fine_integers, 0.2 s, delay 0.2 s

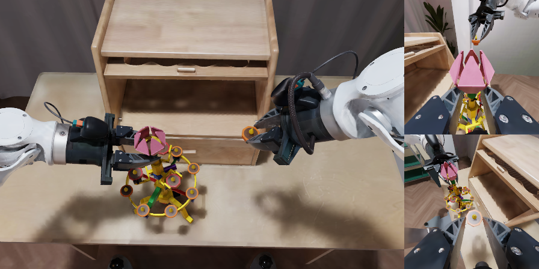R 394 -143 366, 27 58 -77, 91 -42 -1, 34. L 394 52 303, 8 -94 -34, -100 -9 0, 30. Camera 94 -45 861, 52 -1 -85, -1 -100 0
39351,-14310,36583,-22336,-14214,-8072,3351,39418,5153,30250,15378,-14059,10723,2994

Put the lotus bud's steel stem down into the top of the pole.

39344,-14319,36571,-22324,-14224,-8079,0,39435,5208,30256,16382,-12849,12112,2998
